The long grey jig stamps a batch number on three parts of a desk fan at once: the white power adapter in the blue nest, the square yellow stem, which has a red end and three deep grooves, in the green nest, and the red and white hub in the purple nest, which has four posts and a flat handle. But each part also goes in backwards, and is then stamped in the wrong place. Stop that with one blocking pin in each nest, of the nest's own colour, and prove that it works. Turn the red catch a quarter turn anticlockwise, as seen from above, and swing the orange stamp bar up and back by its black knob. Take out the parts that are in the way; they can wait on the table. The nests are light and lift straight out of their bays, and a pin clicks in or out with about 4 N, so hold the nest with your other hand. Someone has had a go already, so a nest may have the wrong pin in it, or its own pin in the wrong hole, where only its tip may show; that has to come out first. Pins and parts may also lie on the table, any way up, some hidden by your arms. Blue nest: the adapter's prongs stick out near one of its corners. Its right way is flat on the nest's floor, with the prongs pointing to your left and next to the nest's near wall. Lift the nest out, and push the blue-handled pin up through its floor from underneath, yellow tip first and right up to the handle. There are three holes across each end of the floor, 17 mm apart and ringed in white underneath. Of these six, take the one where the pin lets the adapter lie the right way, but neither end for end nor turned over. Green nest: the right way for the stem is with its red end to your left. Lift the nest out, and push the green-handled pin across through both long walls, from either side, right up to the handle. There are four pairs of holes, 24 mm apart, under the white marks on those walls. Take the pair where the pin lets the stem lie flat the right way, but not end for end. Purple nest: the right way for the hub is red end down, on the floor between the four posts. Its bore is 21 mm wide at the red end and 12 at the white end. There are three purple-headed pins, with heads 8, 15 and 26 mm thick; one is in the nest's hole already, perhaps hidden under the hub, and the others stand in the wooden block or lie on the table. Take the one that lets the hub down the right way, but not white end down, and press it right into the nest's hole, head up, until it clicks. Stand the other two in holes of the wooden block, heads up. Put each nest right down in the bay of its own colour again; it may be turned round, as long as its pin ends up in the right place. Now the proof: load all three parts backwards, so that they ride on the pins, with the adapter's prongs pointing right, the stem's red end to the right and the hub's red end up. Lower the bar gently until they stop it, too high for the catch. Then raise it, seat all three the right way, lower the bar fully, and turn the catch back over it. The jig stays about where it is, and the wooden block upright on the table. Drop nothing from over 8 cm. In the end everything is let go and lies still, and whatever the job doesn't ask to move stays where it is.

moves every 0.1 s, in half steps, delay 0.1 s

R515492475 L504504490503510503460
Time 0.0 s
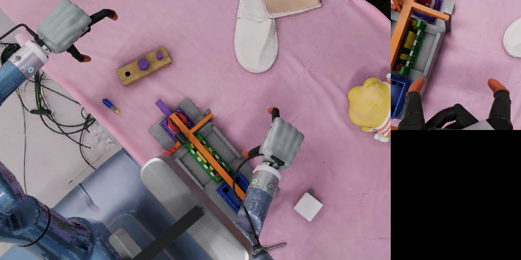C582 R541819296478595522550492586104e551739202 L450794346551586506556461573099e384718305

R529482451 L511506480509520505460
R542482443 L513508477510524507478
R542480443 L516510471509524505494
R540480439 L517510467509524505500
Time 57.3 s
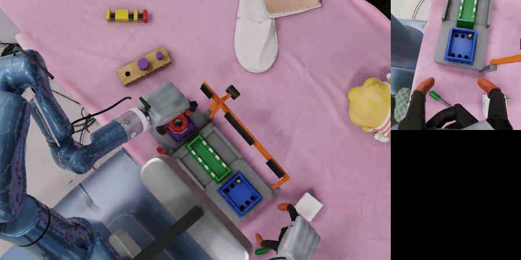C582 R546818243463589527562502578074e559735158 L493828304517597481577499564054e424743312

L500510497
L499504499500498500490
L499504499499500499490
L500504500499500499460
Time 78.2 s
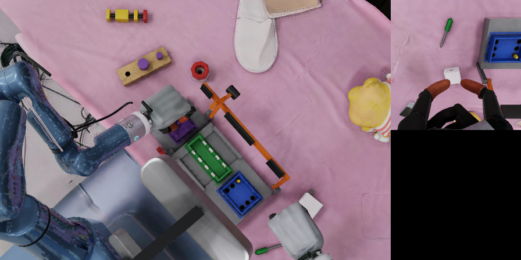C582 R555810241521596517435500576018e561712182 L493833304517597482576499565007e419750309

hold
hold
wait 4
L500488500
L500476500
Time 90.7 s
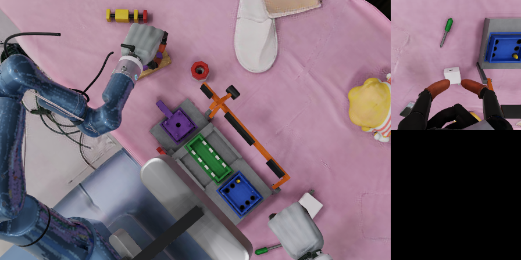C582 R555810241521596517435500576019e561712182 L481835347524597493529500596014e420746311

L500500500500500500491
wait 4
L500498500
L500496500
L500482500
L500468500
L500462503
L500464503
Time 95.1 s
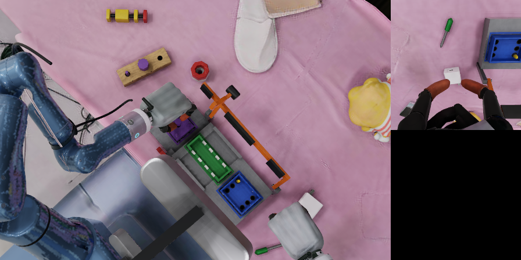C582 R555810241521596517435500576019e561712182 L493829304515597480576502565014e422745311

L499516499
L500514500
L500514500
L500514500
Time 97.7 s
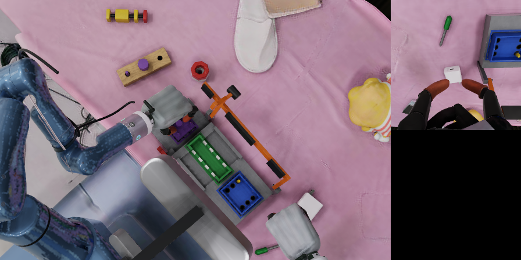C582 R553814238528594519441501580023e562713178 L493832303515597480576502565024e422747310

R475532471500518500500 L500482506
R474542473504522493500 L500478503
R465546464501520499500 L502478504
R464544469503520500500 L506460497500500500530
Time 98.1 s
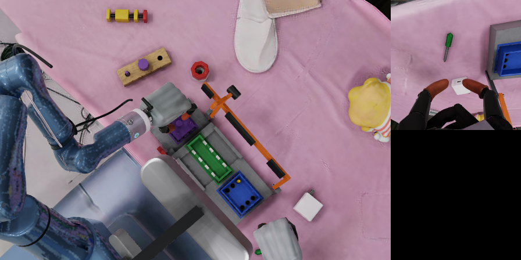C582 R548822232534593516451502587024e562720169 L493829304515597480576501565025e421744312

R468550470504524496500 L510440490501500499530
R466548471501520501500 L514444491501500499515
R474550478503520500500 L522468474501500499505
R484550485505522494500 L530482462
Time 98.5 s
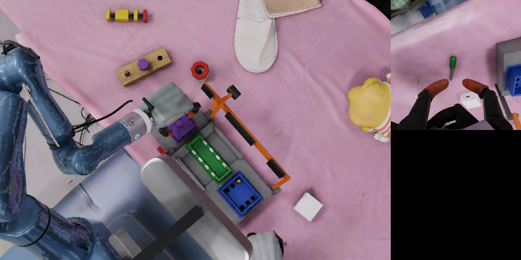C582 R544831227541590514464502593024e560732160 L495819302516597482576500566050e424742313

R482550484504522498500 L532488454
R491526495503512500500 L519492477
R497508500 L511508485
L508520488
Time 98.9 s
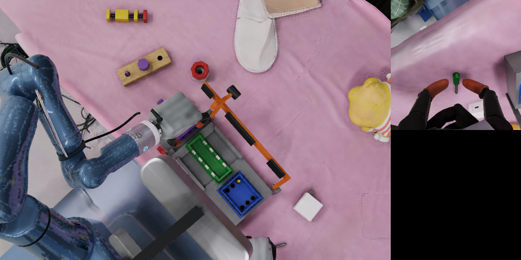C582 R541838225543590512473500596024e556741155 L500819296516597481576500565051e429746310

L509522487
L508516488
L507512490
L505510491
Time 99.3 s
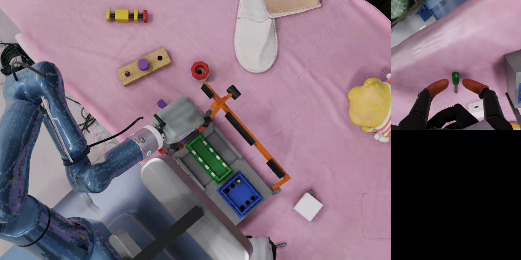C582 R542838225543590512473500596024e556741155 L501822294516597481576500565051e430749308

L505510494
L507510493
L507510493
L505508491501500499500
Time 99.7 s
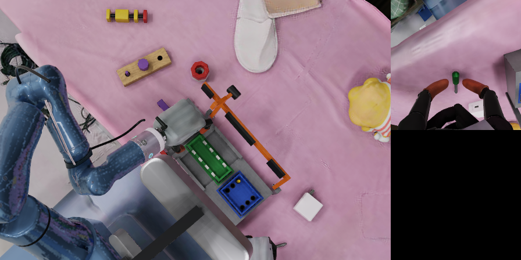C582 R542838225543590512473500596024e556741155 L502825293516597481576500566051e431751307

L503504494
hold
hold
hold
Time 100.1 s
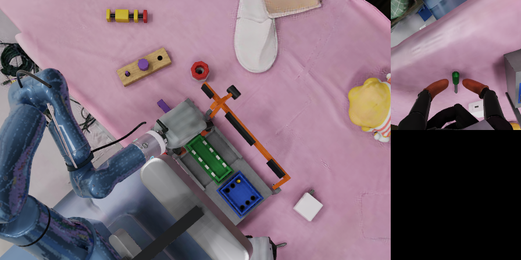C582 R542838225543590512473500596024e556742156 L502825292517597482576499566051e432752306

hold
R501504501
R501508501
R501510501
R501506501
R501508501
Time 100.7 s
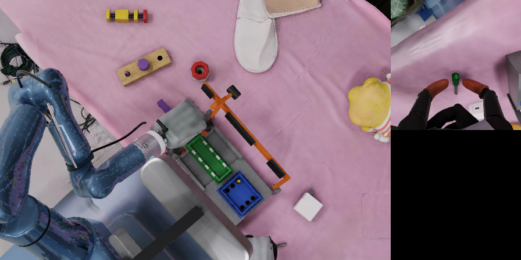C582 R542839225543589512473500596024e556743156 L502825292517597482576499565051e432752306

R501510501
R501510501
R500506500
R499504499
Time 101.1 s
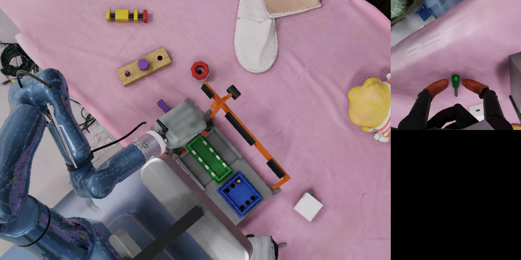C582 R543841226543589512474500596024e556744156 L502825292517597482576499566051e432752306

R497504500
R497506500
R497506500
R496506499
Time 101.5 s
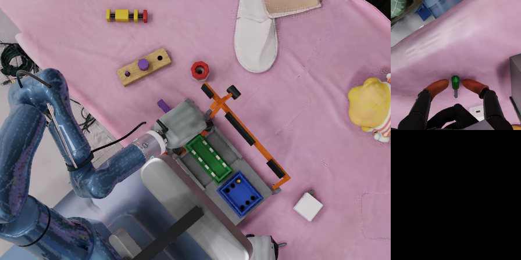C582 R543842226543589512473500596024e555745157 L502825292517597482576499566051e432752306

R496506499
R497506497
R499506499
R499506499
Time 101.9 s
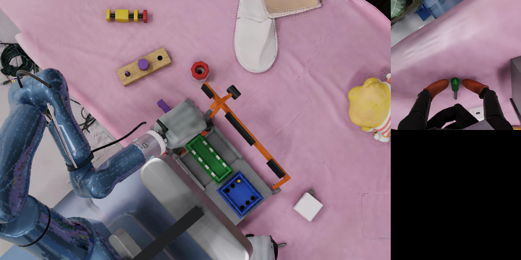C582 R543843226543589512473500596024e555745157 L502825292517597482576499566051e432752306

R497504497
R497504497
R500500500
hold
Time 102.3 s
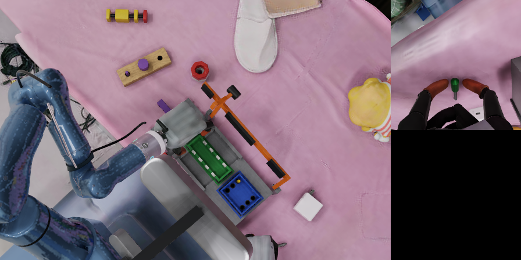C582 R543843226543589512473500596024e555746157 L502825292517597482576499566051e432752306

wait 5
L503510500
L503516500
L503516494
L503512494
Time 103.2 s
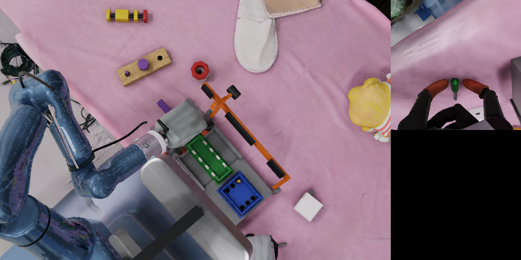C582 R543843226543589512473500596024e555745157 L503827292517597482575499566051e432753306

L501512496
L501512496497502500500
L501514496
L501510499
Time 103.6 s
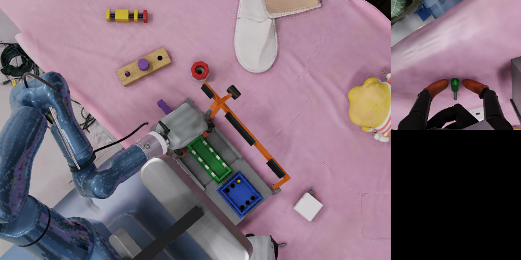C582 R543843226543589512473500596024e555745157 L503830292517597481576500565051e432754305

R499500499500502500490 L501506499500500500490
R500500497500502500490 L501504496499500499490
R500502497501500501481 L501504496500500500460
R503500500501500501484 L500504497499500501460
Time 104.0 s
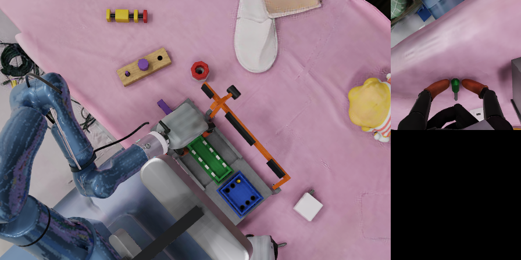C582 R543843226542590512473500596013e555746157 L503830292517597481576499565040e432754305

R503500500500500500493 L500502497499500501465
R500500500500500500493 L498502496499500501465
R500500500499500499493 L498502496499500501465
L498502496
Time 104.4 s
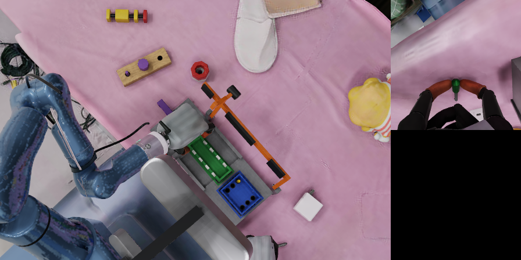C582 R543843226543590512473500596013e555746157 L503830292517597481576499566040e432755305

hold
hold
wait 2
R500486500 L500498500
R499472499 L501494501
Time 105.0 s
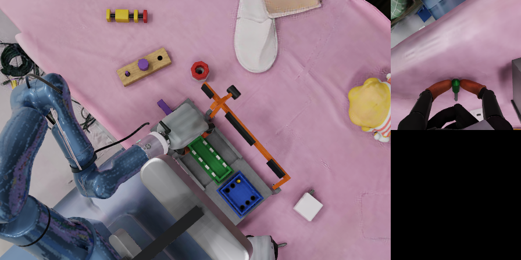C582 R543842225542590511473501596013e556744157 L503830292517597481575500566040e432754305

R493452513504494507493 L501488501
R488440524507488512493 L503480503
R491442524507486510493 L503480503
R478448526507486510493 L503478506
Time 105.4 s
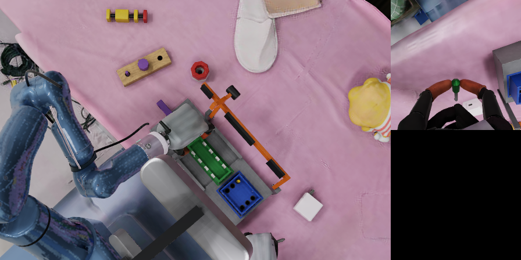C582 R540832229535592517468495594013e559737159 L503828291515597480576502565040e432753306

R467452532509486511493 L505474510
R466456534507486510493 L505476510
R461460530506486511493 L513472501493496496490
R453460530507486512493 L520468494481492496490
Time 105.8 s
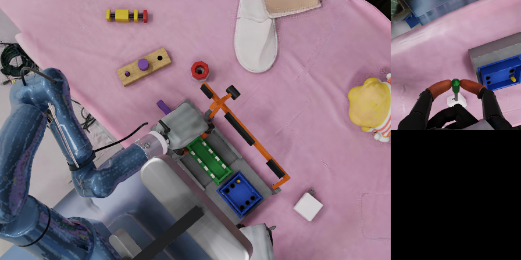C582 R533823235524594524459487591013e561731164 L503825290516596477575503566040e432751307

R454464528507488510493 L522466494480494495490
R449466526506488511493 L526476486480494495490
R443466526507486512493 L532482478479492496490
R446468523507488512493 L530484476480494498490
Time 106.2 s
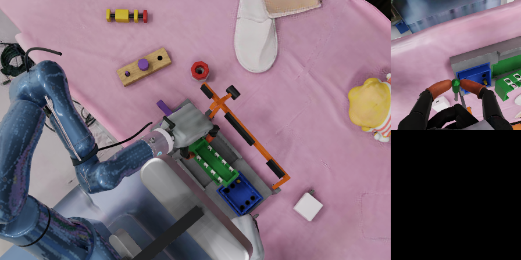C582 R523817240514594530453480586013e562729168 L507821286518591463572513568040e433748309

R444470522507488512493 L527486474479494496490
R444472519507488512493 L526488475481494496490
R451476517507490510493 L523490481484494496490
R462482514506492508493 L519492485487494496490
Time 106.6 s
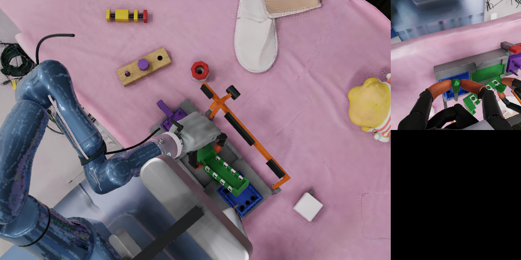C582 R513812244504594534448473581013e562730172 L512819280521585451570523568040e435748308

R469488515506492508493 L512492490489496498490
R478492518504492507493 L508492488490496499490
R484494518504492507493 L505490494491496497490
R485494516506494505493 L504490496494496497490
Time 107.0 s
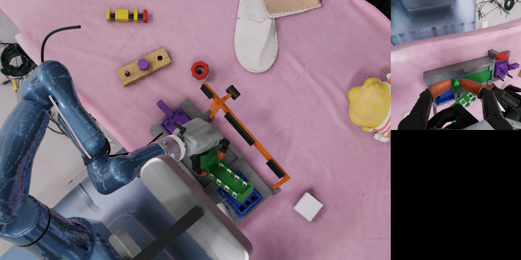C582 R508810247497593536446468577013e561731175 L513819276522580444568528568040e435748308

R489496512504496504493 L504492498494496497490
R490496510503496503493 L506494500496496499490
R490496510503496503493 L504494498497498497490
R490494510504496504493 L504492498497498497490
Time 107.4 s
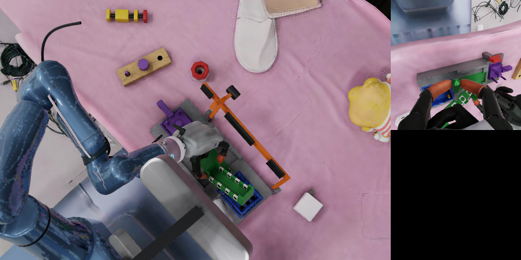C582 R506810249494592538444465575013e561732178 L513818275523578441567531567040e434749308

R490494510504496504493 L504492498496498496490
R493496507 L504494501
R496498504 L504494507
L504496507
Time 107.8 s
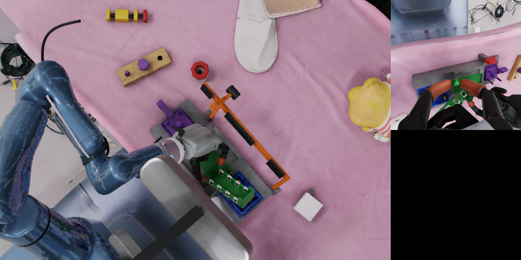C582 R505809250491592539444463574013e561733179 L513818273524576439567532567040e433749308

L504496507
R499496501 L504496507
R499496501 L504496507
L503498506
L502498504
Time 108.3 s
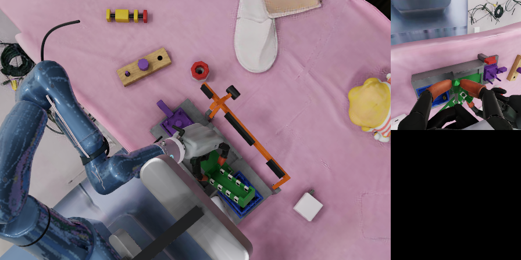C582 R505809250491592539444463574013e560733179 L513817274524576440567532567040e433749308

L502498504
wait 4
R500502503499498501493
R500502503496496504493
R506504505
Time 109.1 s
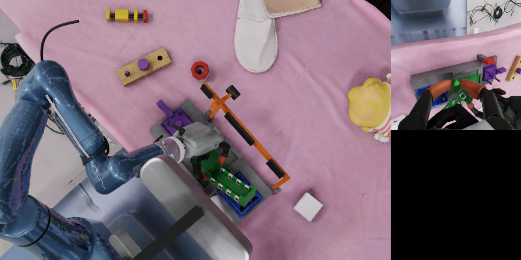C582 R504809250489592538443463573013e560733180 L513817274525576440567531567040e433749308

R510506507
R509508505
R509508505
R507506507
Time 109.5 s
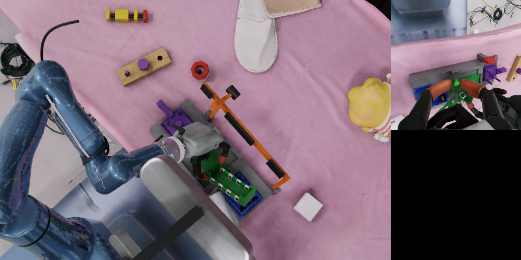C582 R506810252488592538443463573013e560733181 L513817274525576440567531568040e433749308

R510506507
R512508508
R514508508 L500500494
R516508509 L500500494
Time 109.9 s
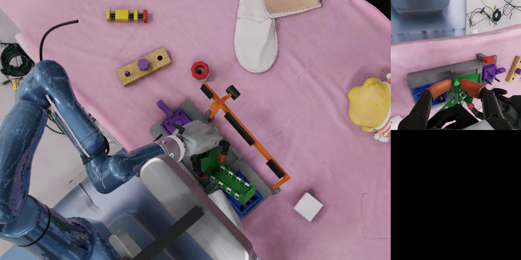C582 R506810253487592538443462573013e560733183 L513817276525577441566531568040e433749308

R519510509 L500500492
R500500500500500500493 L500500489
R500500500 L500500489
L500500489
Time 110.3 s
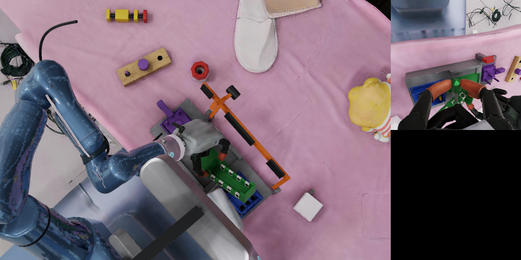C582 R505810253486591538442461572013e560734183 L513817275525577441567531568040e433749308

R507502501 L498500493
R506502497 L497500494
R505502494500504497493 L498500496
R507504493
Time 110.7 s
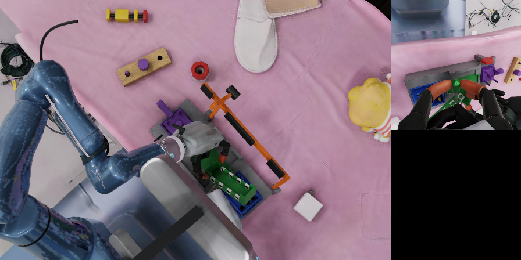C582 R505810253487591539442462572013e560733183 L513817274525576440567531567040e433749308

R507502493
R507502490499504499493
R507502490 L499502504
R505504494 L502500504
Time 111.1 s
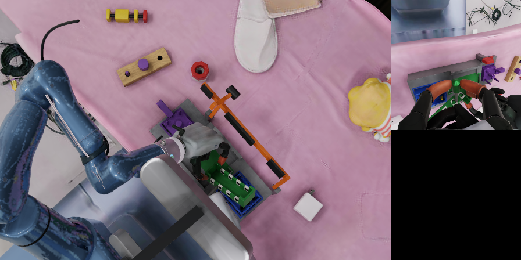C582 R505809251488591539443462573013e560733181 L513817274524576440567532567040e433749308

R503504497 L502500504
R503504497 L502500504
R503504497 L502500504
R503504497 L502500504
R503504497
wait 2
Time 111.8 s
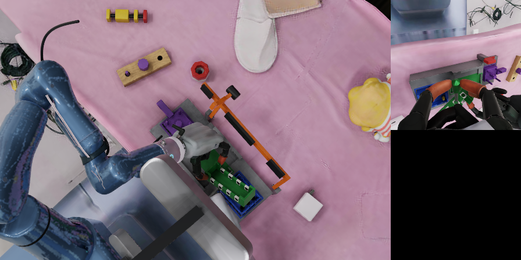C582 R506810251488592538443462573013e560733181 L513817274525576440567531567040e433749308

hold
R503502500
R506502503
R506502505
R506502508
R504502507
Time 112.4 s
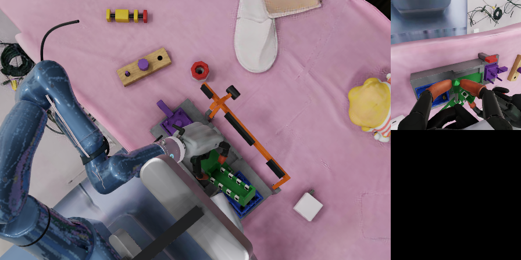C582 R507810252488592538444462574013e560733181 L513817274525576440567531568040e433749308

R504504507
R506506508
R509506508
R506504505
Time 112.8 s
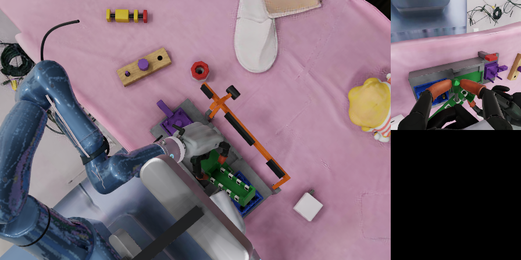C582 R508810253488592538444462573013e560734182 L513817274525576440567531567040e433749308

R507506507
R506506508
R507506510
R504504507
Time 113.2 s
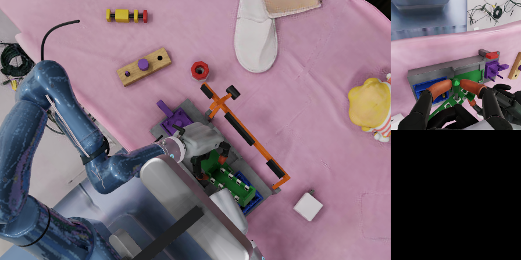C582 R509811254488592538444462573013e560734183 L513817274525576440567531567040e433749308

R504504507
R506504508
R507506510
R506504508
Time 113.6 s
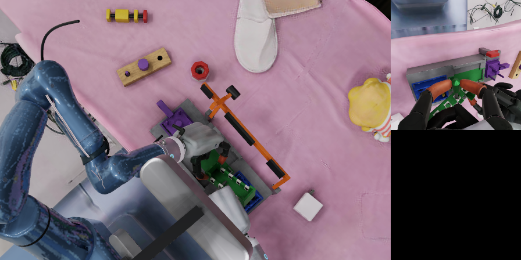C582 R511812255488592538444462573013e559734184 L513817274525576440567531567040e433749308

R506504505
R507504507
R507506510
R506506508
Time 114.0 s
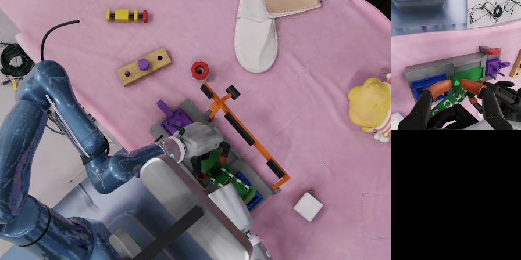C582 R512812257488592538444462573013e559735185 L513817274525576440567531567040e433749308

R507504507
R507504507
R507506510
R504504507
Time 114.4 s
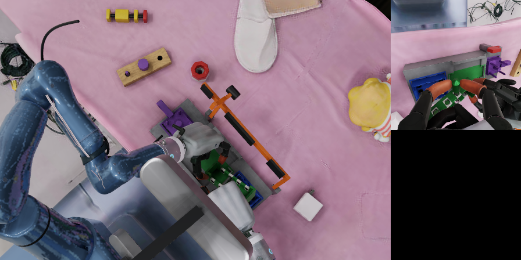C582 R513813258488592538444462573013e559735185 L513817274525576440567531567040e433749308

R506504505
R507504507
R507506507
R509506508
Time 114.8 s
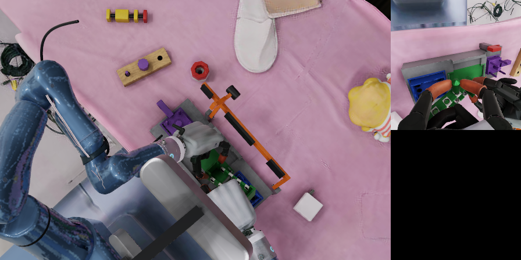C582 R513813259487591538443462573013e558736186 L513817275525576441567531568040e433749308

R512506508 L498500496
R513508509 L500500494
R515508511 L500500494
R514508508 L498500493
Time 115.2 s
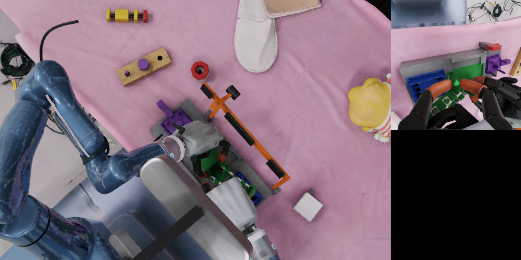C582 R514814260487591538443461573013e558737187 L513817275525577441566531568040e433749308

R511506505 L500500494
R507506504 L498500496
R506504503
R506504503
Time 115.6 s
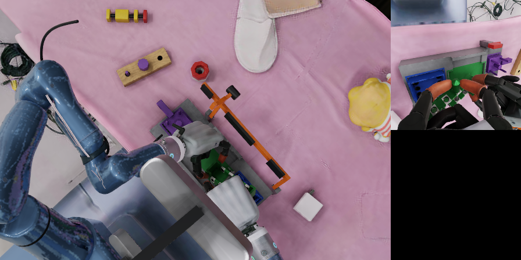C582 R515814260487591538443462573013e558737187 L513817275525576441567531568040e433749308

R506504503
R506504503
R506504503
R507504504
R507504504500502497523
R506504503500502497523
R506504503500502497512
R500500500500500500505 L502500504
L502500504
